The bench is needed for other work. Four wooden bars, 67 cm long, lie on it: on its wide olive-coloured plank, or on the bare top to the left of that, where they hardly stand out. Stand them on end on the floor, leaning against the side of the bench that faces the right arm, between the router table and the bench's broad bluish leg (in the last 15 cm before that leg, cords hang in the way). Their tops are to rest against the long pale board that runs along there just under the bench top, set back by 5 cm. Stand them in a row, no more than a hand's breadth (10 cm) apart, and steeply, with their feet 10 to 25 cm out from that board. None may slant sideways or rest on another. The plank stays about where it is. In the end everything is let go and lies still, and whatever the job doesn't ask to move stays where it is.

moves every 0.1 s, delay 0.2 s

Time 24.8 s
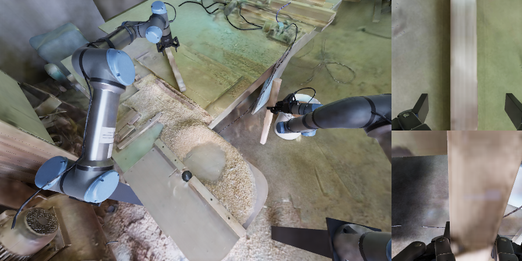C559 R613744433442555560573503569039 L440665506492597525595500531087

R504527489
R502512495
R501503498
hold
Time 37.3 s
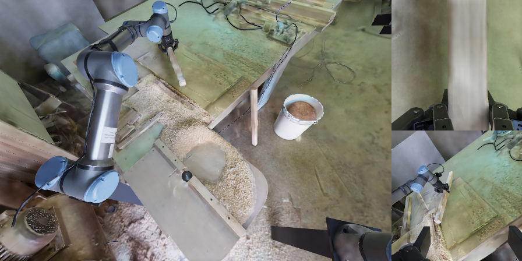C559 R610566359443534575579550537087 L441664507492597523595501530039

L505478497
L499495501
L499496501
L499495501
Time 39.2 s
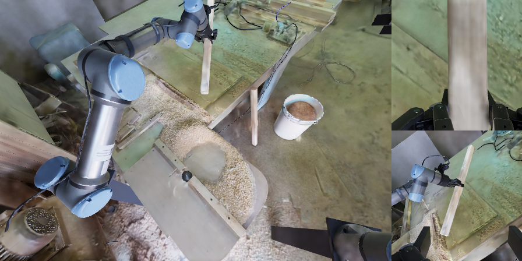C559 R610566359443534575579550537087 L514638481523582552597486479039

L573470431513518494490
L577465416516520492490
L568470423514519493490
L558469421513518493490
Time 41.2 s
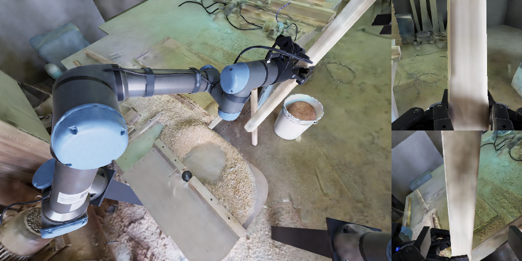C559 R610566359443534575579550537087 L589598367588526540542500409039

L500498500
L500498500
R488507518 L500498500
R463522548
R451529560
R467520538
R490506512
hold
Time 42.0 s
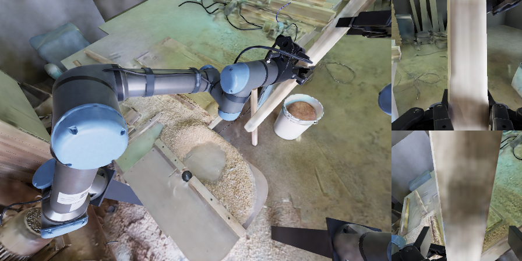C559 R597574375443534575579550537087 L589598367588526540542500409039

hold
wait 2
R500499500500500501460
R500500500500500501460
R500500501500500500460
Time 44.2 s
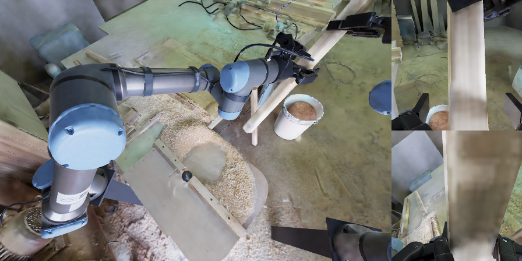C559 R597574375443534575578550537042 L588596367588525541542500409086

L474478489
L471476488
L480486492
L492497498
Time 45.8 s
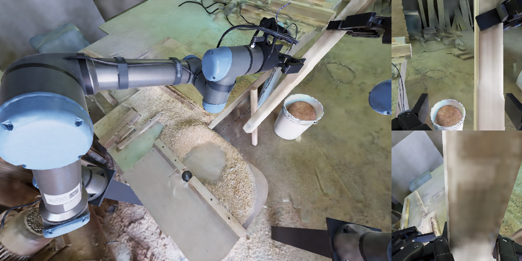C559 R597574375443534575578550537042 L574589374584530545548499412087

L455529591492486507500
L441532598491484507500
L416541617488480509500
L425535603489483507500
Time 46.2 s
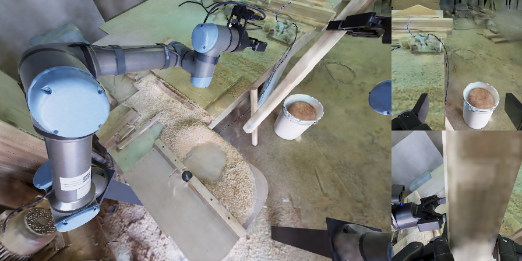C559 R597574375443534575578550537042 L556602414570544557565496424087

L410538600488482507500
L380546610485477507500
L392539598487479507500
L380540586486479506500
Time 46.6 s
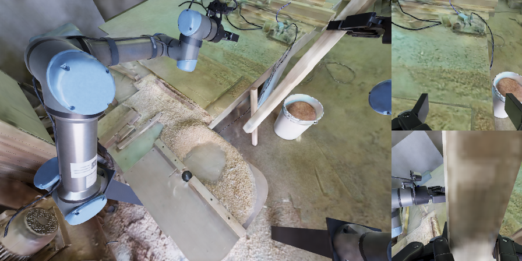C559 R597574375443534575578550537042 L525615452551559563581493442087

L351546586482476506500
L366540575485478504500
L362539558485478503500
L335544550482475502500
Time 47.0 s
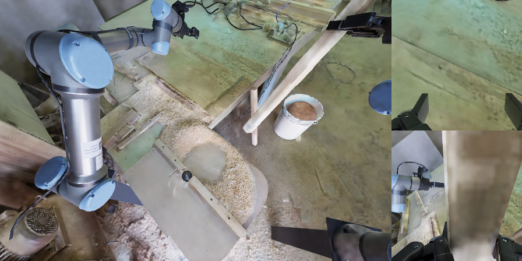C559 R597574375443534575578550537042 L475631488526575561595491471087

L353538543484478502500
L357535524484478501500
L339538511482475500500
L358532509485478500500
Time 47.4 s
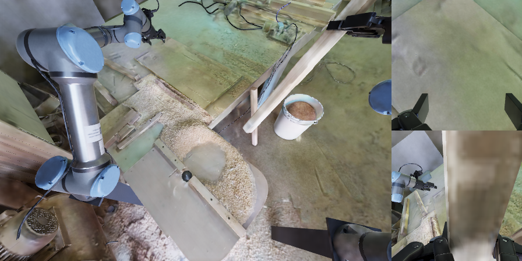C559 R597574375443534575578550537042 L422645505508587549600491501087

L368529494486480498500
L359530481485478498500
L375526482487481498500
L392522473488482497500
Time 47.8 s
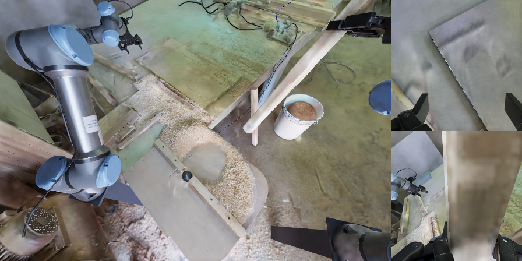C559 R597574375443534575578550537042 L372655505498594533596493528087

L389522464487481496500
L403519468489483496500
L420516466490486497500
L424515463491486496500
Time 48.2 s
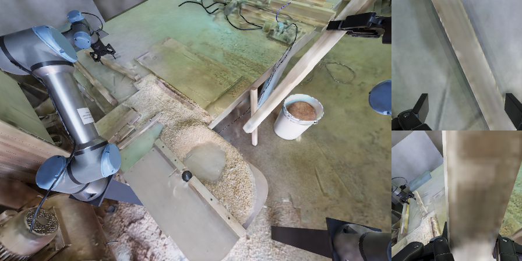C559 R597574375443534575578550537042 L322665493496599513583496555087

L410517454489484496500
L437512464492488496500
L464508477495493498500
L484504490498496499500
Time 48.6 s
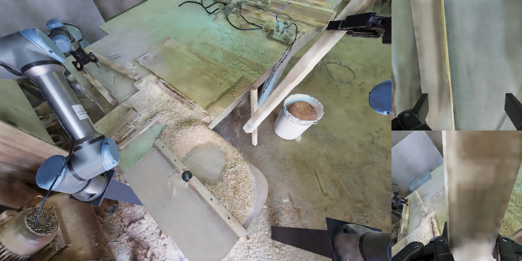C559 R597574375443534575578550537042 L299669481499600503574499567087

L497502497
hold
hold
hold
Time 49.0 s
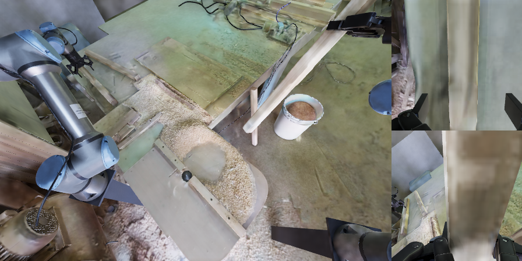C559 R597574375443534575578550537042 L292670477500600500571500570087

hold
R500501502
R499505509501500498490
R497512518501499497490
R496519528502498496490
R494528537501497495490
R494536544502497494490
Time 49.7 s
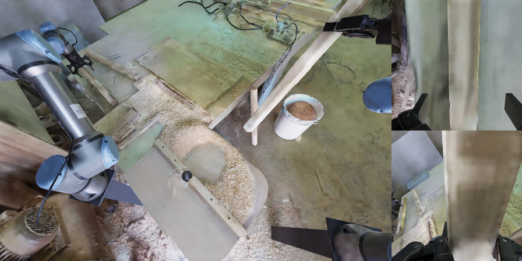C559 R596577379443535575579548537042 L292670477500600500571500570087

R494545550502496493490
R494556554502496493490
R495567556502495492490
R495578556502495491490
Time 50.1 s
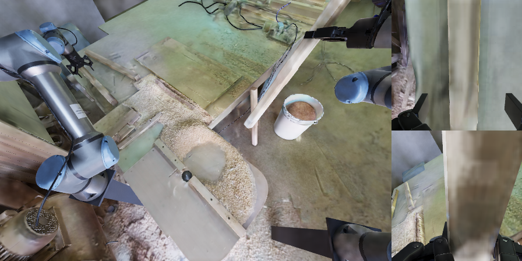C559 R594592396443538573581541542042 L292670477500600500571500570087

R497588554502494491490
R497599551502494491490
R499608545502493491490
R500615537503493490490
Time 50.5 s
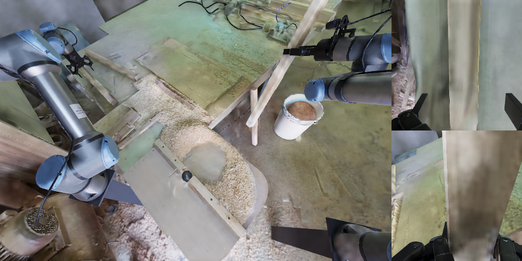C559 R592626418443544569582530549042 L292670477500600500571500570087

R503621529503493491490
R504624520503493491490
R506626510502493492490
R506624500502493492490
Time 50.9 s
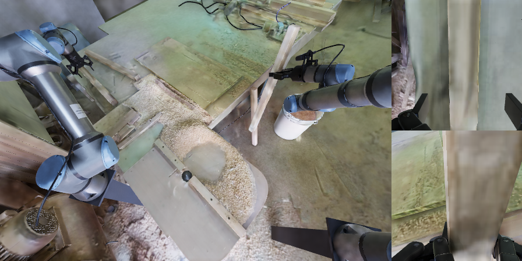C559 R593670430442548566580518557042 L292670477500600500571500570087

R508621491502493492490
R508615484502494493490
R508606479502494493490
R508596475502494494490
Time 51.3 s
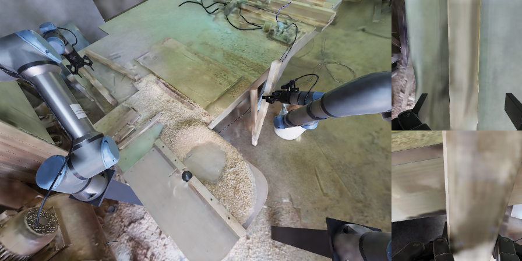C559 R595715428442553562576509564042 L292670477500600500571500570087

R508585472502495495490
R507572473502496496490
R505557476501497497490
R504541482501497498490
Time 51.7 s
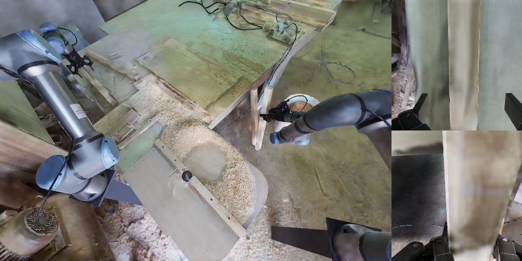C559 R598748418442555559573502569042 L292670477500600500571500570087

R502524488
R501510495
hold
hold
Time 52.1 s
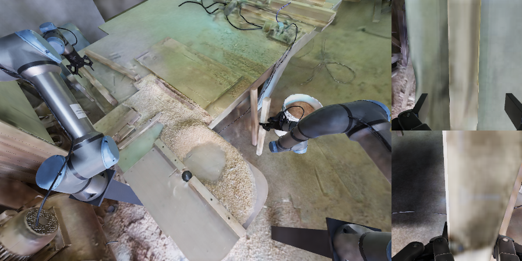C559 R599758413441556558571501571042 L292670477500600500571500570087

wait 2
R496503505
R485512519499500498490
R469523535498500497490
R456528546497500497490
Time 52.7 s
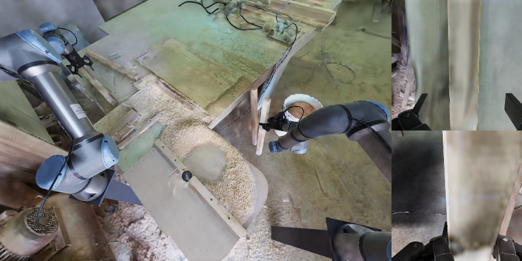C559 R598759414441556559571500571042 L292670477500600500571500570087

R452528546497500497490
R456522538497500497490
R469514525498500498490
R485506510
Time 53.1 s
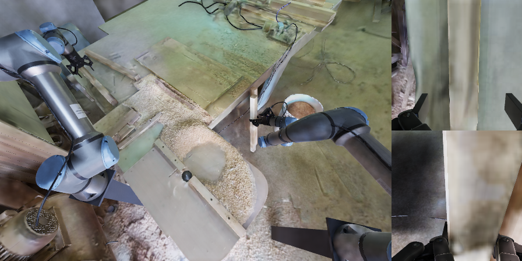C559 R584768430444560557571500571042 L292670477500600500571500570087

R496503502
hold
hold
hold
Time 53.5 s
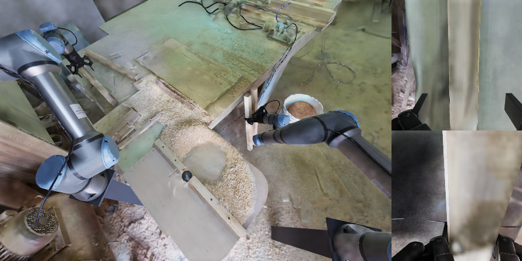C559 R578771434444561556571500571042 L292670477500600500571500570087

hold
R499500501
R498501501
R498502502
R498502501
R499501502
R499501501
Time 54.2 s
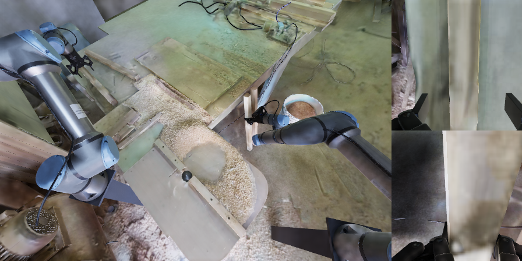C559 R577771434444561556571500571042 L292670477500600500571500570087

R498502502
R498502501499500499490
R499502501
R500502500
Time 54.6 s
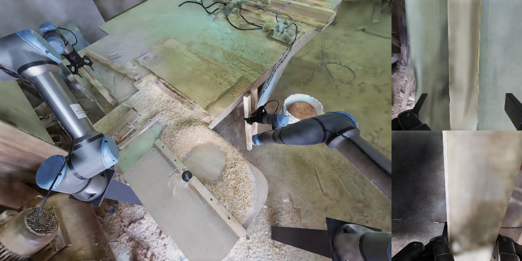C559 R577772435444562556571500571042 L292670477500600500571500570087

R500499502
R500501501
R500502500
R500503499
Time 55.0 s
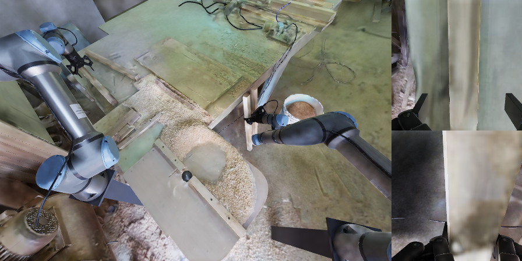C559 R577772435445562555571500571042 L292670477500600500571500570087

R500502500
R500503500
R500503500
R500504499
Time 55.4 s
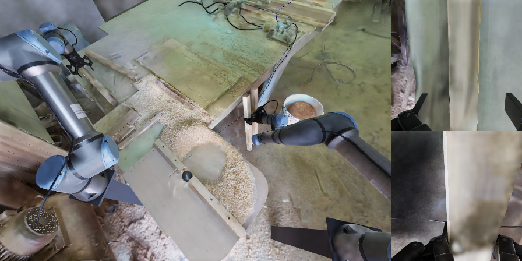C559 R577773435445562556571500571042 L292670477500600500571500570087

R500500500
hold
R500499499
hold
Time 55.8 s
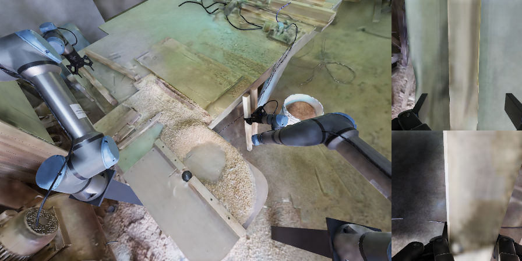C559 R577773435445562556571500571042 L292670477500600500571500570087

hold
R500499500500500500516
R501499500500500500516
R501499500501500500516
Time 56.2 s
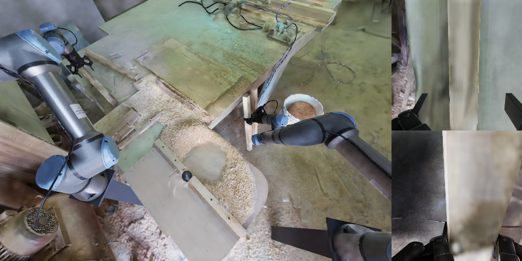C559 R577773435445562555571500571042 L292670477500600500571500570087

R501499500501500500510
R503497498
R505496495
R511487489
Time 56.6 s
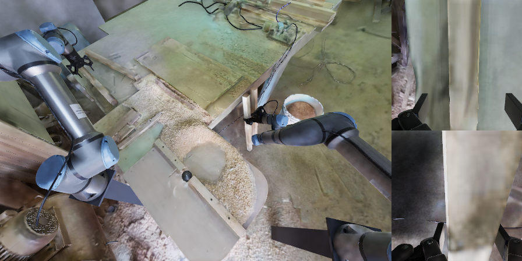C559 R577773435445562556571499571058 L292670477500600500571500570087

R515479486
R524468478
R529461473
R530454469500501501500
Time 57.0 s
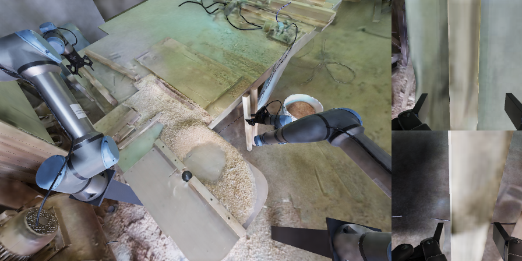C559 R582767429445562556571499571058 L292670477500600500571500570087

R527451471500501502500
R522448473499502504529
R519444475499503505529
R514442478499504506529
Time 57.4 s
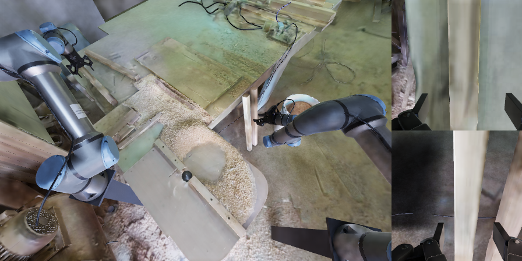C559 R591752419444561556571501570058 L292670477500600500571500570087

R512441478500504505517
R509440480500504505505
R508440480500504505500
R507439482499504506500
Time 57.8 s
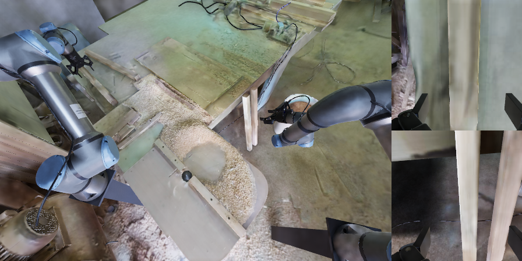C559 R596732411443558558574506567087 L292670477500600500571500570087

R506439482499503505500
R505439482499503505500
R505439481500503505500
R506439481500504506500
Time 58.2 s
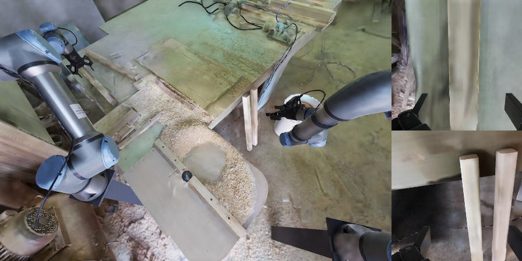C559 R598710404442555560577512563087 L292670477500600500571500570087

R506439482499504505500
R505439482499504505500
R505440482499504505500
R505440481499504505500
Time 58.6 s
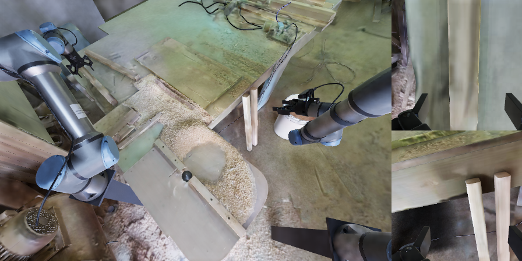C559 R600688397441552562579518559087 L292670477500600500571500570087

R505439481499503505500
R505439481499503505500
R505440481500504506500
R505440481499504506500
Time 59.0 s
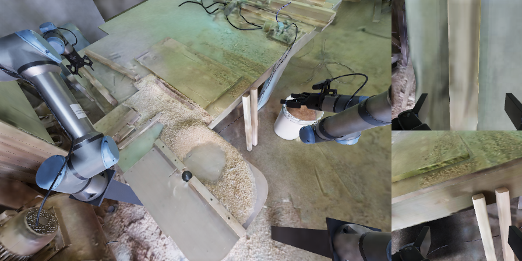C559 R602666390441549564580523555087 L292670477500600500571500570087

R505440481499504505500
R505440482499503505500
R505440481500504505500
R505441481499504505500
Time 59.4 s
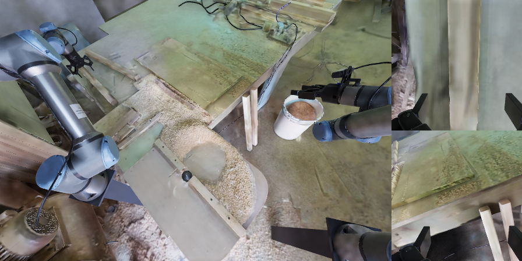C559 R604641383441545567581530551087 L292670477500600500571500570087

R505440480499504505500
R505440481499503505500
R506441481500503505500
R505441481499504505500
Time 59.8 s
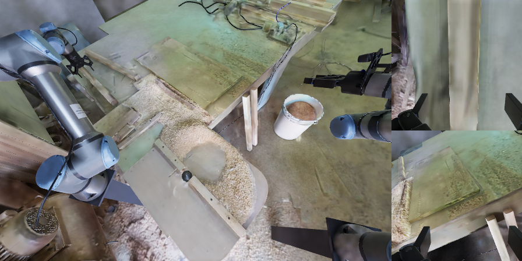C559 R605619376441541570581536547087 L292670477500600500571500570087

R505441481499504506500
R505440481499504506500
R505439482500503505500
R505439481499504505500
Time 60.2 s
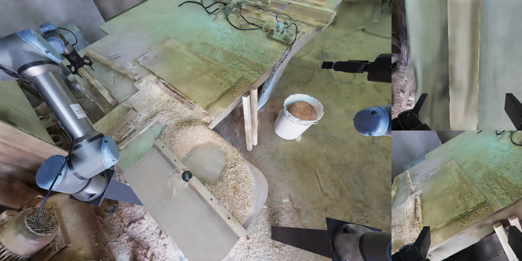C559 R607597369442538572580542543087 L292670477500600500571500570087

R505440482499504505500
R505440481499504505500
R505440482500503505500
R504461488500502503500
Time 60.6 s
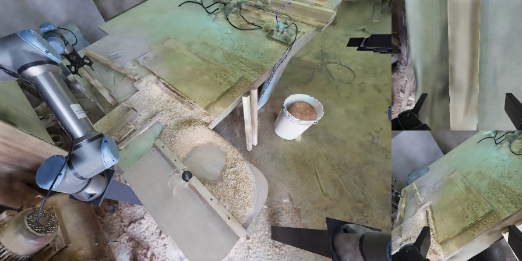C559 R608575362443535574579548538087 L292670477500600500571500570087

R502483495
hold
hold
hold
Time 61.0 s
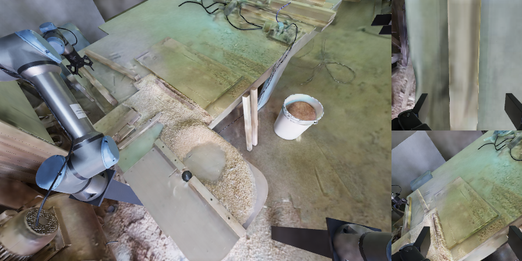C559 R609566359443534575578550537087 L292670477500600500571500570087

L500506500
L499512500
L499518500
L500519499
L500515499
L500514499
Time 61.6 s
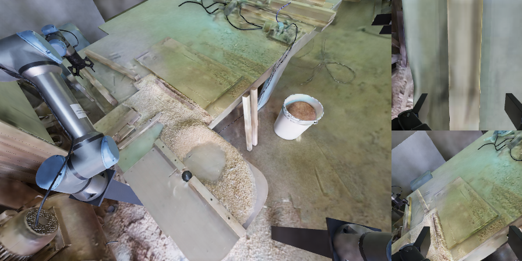C559 R609566359443534575578550537087 L292675477500600500571500571087

L500515500
L500518499
L501518499
L501518499
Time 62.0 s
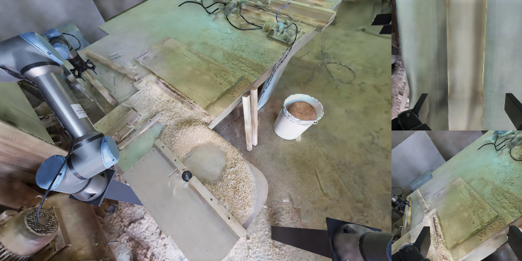C559 R609566359443534575578550537087 L292680477500600500571500571087

L501519500
L501513500500500499460
L500506499500500499460
L501501499500500499460
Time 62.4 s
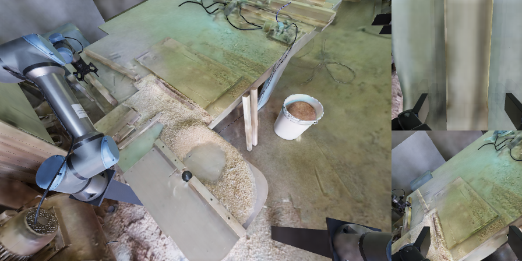C559 R609566359443534575578550537087 L292686477500600500571500571087

L500501499500500500460
L501501500500500500464
L501501500500500500473
L501500500500500500478
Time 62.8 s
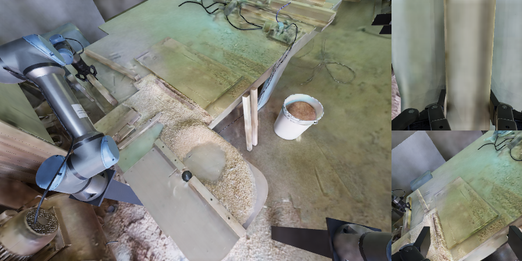C559 R609566359443534575578550537087 L292686477500600500571499571042

L501500500500500500478
L500500500500500500478
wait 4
L501496500
L501492500
L501480499
L502469500
L507454499
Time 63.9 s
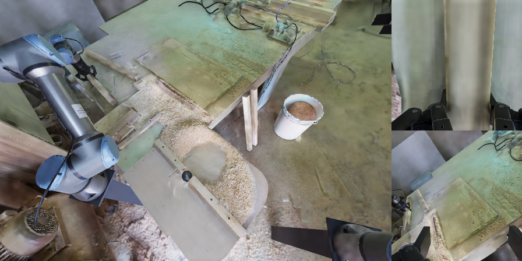C559 R609566359443534575578550537087 L292684477501600500571500571042

L513448497
L519443495
L521445493
L523446492
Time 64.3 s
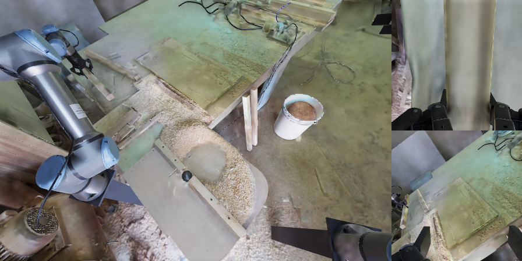C559 R609566359443534575578550537087 L296667475501600500571500571042

L523446492
L523446492
L523447492
L523446493
